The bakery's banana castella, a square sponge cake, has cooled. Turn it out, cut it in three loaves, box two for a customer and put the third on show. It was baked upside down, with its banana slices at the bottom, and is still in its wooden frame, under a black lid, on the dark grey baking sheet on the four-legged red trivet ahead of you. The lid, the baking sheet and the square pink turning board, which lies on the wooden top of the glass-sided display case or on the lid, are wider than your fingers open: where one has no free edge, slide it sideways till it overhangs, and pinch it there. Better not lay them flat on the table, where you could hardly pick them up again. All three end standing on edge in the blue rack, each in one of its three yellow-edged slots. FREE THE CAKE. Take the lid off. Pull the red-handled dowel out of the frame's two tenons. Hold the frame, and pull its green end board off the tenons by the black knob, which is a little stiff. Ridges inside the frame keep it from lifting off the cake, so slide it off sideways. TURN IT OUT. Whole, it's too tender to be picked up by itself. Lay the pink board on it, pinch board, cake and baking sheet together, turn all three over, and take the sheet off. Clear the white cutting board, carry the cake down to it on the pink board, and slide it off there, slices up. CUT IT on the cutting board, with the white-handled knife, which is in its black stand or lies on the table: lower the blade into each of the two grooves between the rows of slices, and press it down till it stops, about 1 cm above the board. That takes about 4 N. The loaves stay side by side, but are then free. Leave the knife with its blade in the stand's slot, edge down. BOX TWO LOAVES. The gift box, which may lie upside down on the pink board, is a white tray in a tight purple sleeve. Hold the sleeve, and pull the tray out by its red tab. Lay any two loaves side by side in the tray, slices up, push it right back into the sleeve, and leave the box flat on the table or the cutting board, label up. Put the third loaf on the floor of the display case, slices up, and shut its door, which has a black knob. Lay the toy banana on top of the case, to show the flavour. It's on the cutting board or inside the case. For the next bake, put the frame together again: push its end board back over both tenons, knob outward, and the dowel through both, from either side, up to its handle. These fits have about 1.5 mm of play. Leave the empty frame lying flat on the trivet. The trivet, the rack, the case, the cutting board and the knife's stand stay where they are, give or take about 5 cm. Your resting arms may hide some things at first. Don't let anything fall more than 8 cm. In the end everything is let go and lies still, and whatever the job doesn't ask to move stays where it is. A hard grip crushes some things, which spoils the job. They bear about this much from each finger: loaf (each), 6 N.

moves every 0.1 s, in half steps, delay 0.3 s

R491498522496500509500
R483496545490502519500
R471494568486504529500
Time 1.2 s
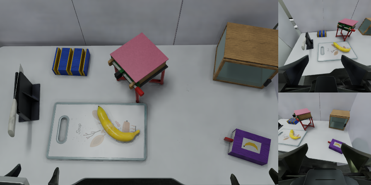C565 R576690280488547587599502513099 L430690281504551586600506493100

R466492581486506533500
R469494567488506528500
R466494566488506528500
R461494570488506528500
R461490572490508528500
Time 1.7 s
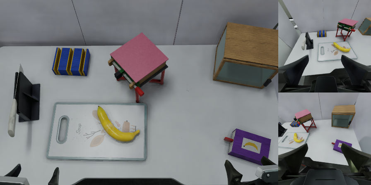C565 R572689289482553583598517510099 L430690281504551586600506493100

R455486574492510529500
R450486577495512528500
R449486578494512525500
R447488578495514526500
R446490577495512526500
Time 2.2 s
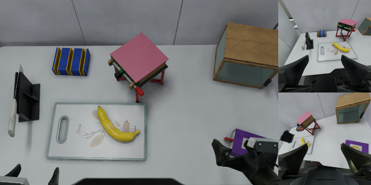C565 R563690302474558577593537503099 L430690281504551586600506493100

R442490575495512528500
R440492575495512528500
R437494571496512529500
R435496570496512529500
R436500573497512527500
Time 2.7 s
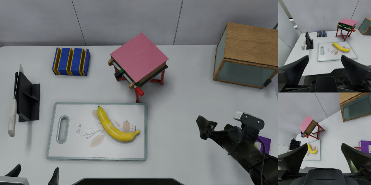C565 R552691316471559575584553491099 L430690281504551586600506493100

R436502573497512527500
R436502573499510528500
R455496550502506520500
R457498551502506520500
R452502558501508524500
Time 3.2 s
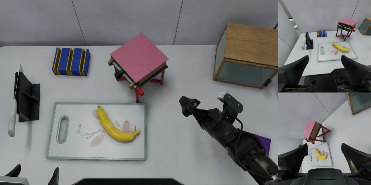C565 R540694330467559574571567478099 L430690281504551586600506493100

R442506569500510526500
R457502549500506520500
R457504549502506520500
R452506558501506522500
R442510569502508527500
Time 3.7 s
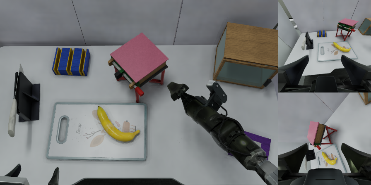C565 R531696340464556575559576472099 L430690281504551586600506493100

R439510572500510530500
R441512573501510533500
R446510566503510529500
R448510567503508529500
R446510566503508529500
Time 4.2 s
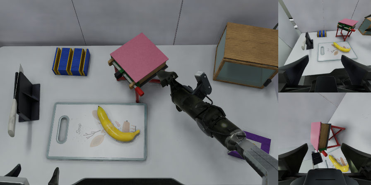C565 R520701353459551576543584466099 L430690281504551586600506493100

R450514561502506527500
R455518555504502517500
R470510535504500510500
R476512527505500504500
R478512526
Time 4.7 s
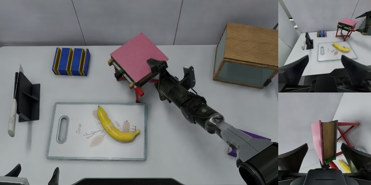C565 R510706366456545578523590462099 L430690281504551586600506493100

R479514524506498501500
R485514520
R489510515
R491508511
R494502508
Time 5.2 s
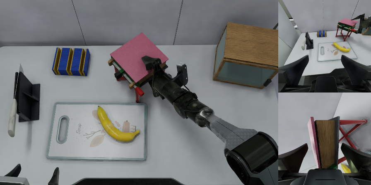C565 R506711370455544578521590462099 L430690281504551586600506493100

R496502505
R499506502
R501510498
R503510497
R503510497
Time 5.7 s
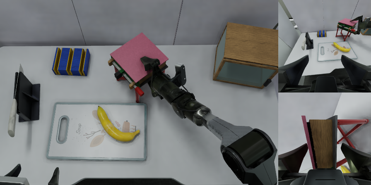C565 R505714372455543578520590463099 L430690281504551586600506493100

R503510499
R503508499
R503510499
R503510499
R503508499
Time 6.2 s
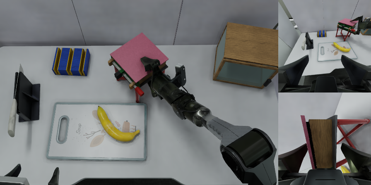C565 R505714371454541579520591464099 L430690281504551586600506493100

R501508498
R501508498
R501508498
R501506498
R501506498
R501506498
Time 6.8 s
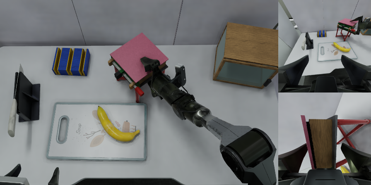C565 R505714371454540579520592465099 L430690281504551586600506493100

R501506498
R501506498
R501506498
R501506498
R503504499
R502504501
R500504500
R501504498
R501504498
R500504500
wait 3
R509508489
R518512479
R523516471
R527518468
R529518467
R532522466
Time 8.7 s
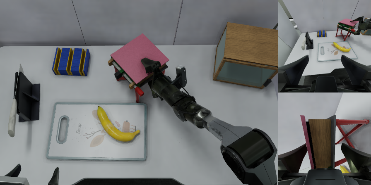C565 R506714370453539580519592466100 L430690281504551586600506493100

R524522475494500498500
R515520485493500497500
R513498490493500495500
R513474490493502495500
R519458482493502495500
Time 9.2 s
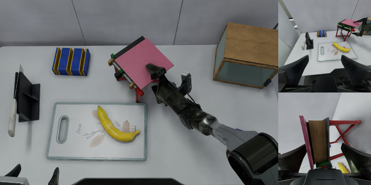C565 R509714365453537580518593468100 L430690281504551586600506493100

R524444475
R528432471
R530420471507500505500
R517426486510500507500
R507440499512500507500
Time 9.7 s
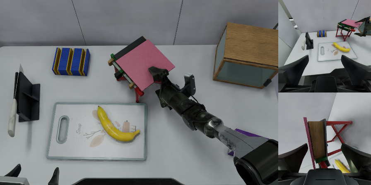C565 R513713360455546577523589460100 L430690281503551586600506493100

R499452506512500507500
R499456508512500507500
R499454508512500507500
R498452510513498505500
R496458509511498505500
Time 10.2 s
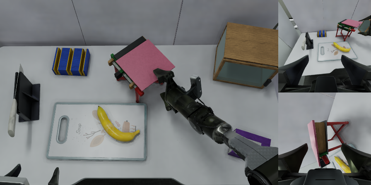C565 R516709357456547576523588459100 L430690281503551586600506493100

R497470507509500504500
R495478507507500505500
R496484505
R498492504
R499496502
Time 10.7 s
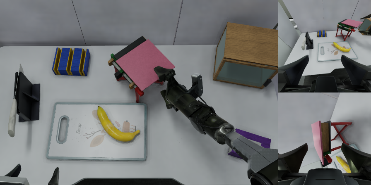C565 R516705357455544578522590462100 L430690281503551586600506493100

hold
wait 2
R506498492506498502500
R513496484512498507500
R514500482516496509480
R511508485518494510480
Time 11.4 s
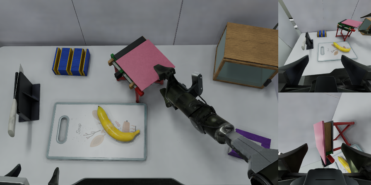C565 R516703358454541579520591464100 L430690281503551586600506493100

R505510489519494510474
R501512492519492510482
R499518493517492512476
R499520493518492510483
R497520492517494512476
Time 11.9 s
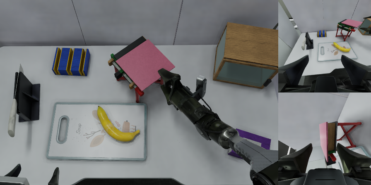C565 R518700356449526582512597477068 L430690281503551586600506493100

R498518490517494512483
R498516490515494511484
R500516489515494511491
R494516498511494505500
R488516508506496502500
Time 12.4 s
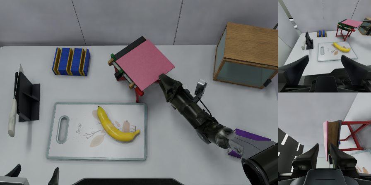C565 R517700356445510583504599490032 L430690281503551586600506493100

R480516517
R474510526
R479510519
R488516508
R493516501
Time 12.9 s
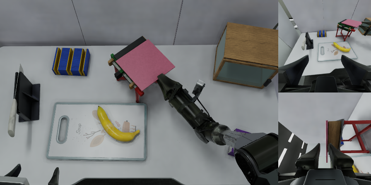C565 R515700358442500582497600498024 L430690281503551586600506493100

R496516500
R496516498497500497476
R496516498497500497476
R496512498499500497490
R498504499
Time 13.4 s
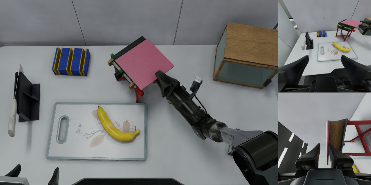C565 R514700360442499581497600499017 L430690281503551586600506493100

hold
hold
hold
hold
R506482496
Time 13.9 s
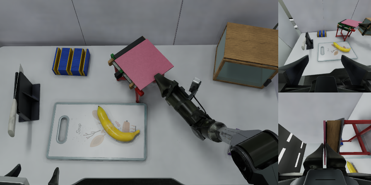C565 R513702360442501581499600498005 L430690281503551586600506493100

R514464493500502500496
R534458497499508502496
R553458503498514504496
R575470512498522504496
R590480519498528504496
R585484519498528504496
R588488518499528502496
R591490517499528502496
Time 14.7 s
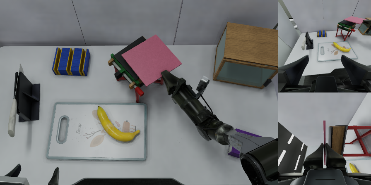C565 R519697360446501584499600498005 L430690281503551586600506493100

R595494517500528500496
R596496515500530500496
R597496513500530500496
R597494511502530501496
R599494512502530501496
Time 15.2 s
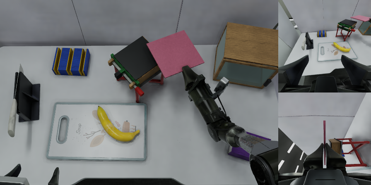C565 R538696364465502594497600496005 L430690281503551586600506493100

R598492509503532499496
R597490507503532499496
R598490505503532499496
R601490504503530499496
R599492503503530499496
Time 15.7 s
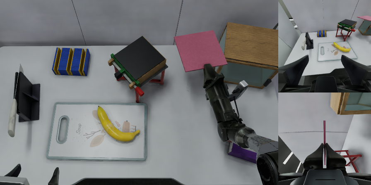C565 R558698367486504599497600495005 L430690281503551586600506493100

R595492501503530499496
R586490497503526499496
R575492497503524499496
R562490496503518499496
R540490498503512499496
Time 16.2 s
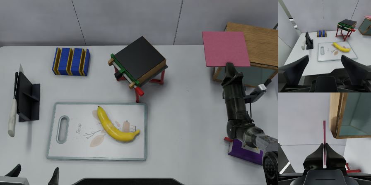C565 R577698369507505600496600495005 L430690281503551586600506493100

R534490497503510499496
R530490495503510499496
R532488496503510499496
R529488497503508499496
R527488498503508499496
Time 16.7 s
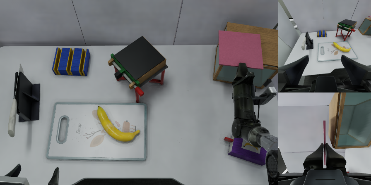C565 R587699368517506598496600495005 L430690281503551586600506493100

R525488498503506499496
R525488498503506499496
R524488499503506499496
R517488501
R511488500
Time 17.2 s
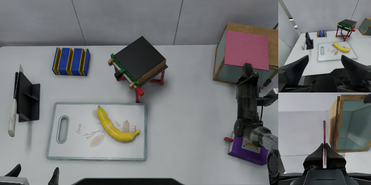C565 R591699368522506597496600495005 L430690281503551586600506493100

R506488501
R506488501
R506488501
R506488501
R506488501
R504490502
R500492500
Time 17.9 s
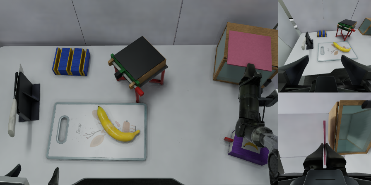C565 R593699368524506597496600495005 L430690281503551586600506493100

hold
hold
hold
hold
R505514513498494499496 L503496523492498492500
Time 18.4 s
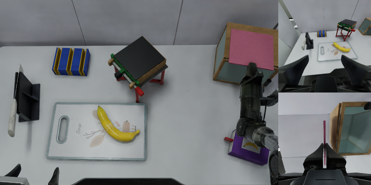C565 R594697368525505597496600496005 L430690281503551586600506493100

R511526524499488497496 L506492546485494485500
R513534530500484500496 L513486571480492476500
R511536526500482500496 L517482583479490472500
R505524519502486501496 L517484568486490477500
R501516513504492502496 L519484569485488479500
R499514508 L523486573483488478500
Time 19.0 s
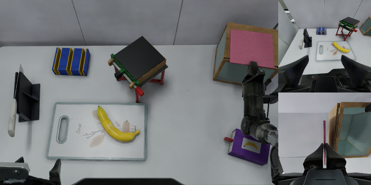C565 R597701371520506598498600494005 L431690288505560580600497495100

R498514504 L526486572484488476500
R499516502 L533488575484486476500
R499516502 L541490578484486476500
R499516502 L542492574484486476500
R500512500 L542494574485484479500
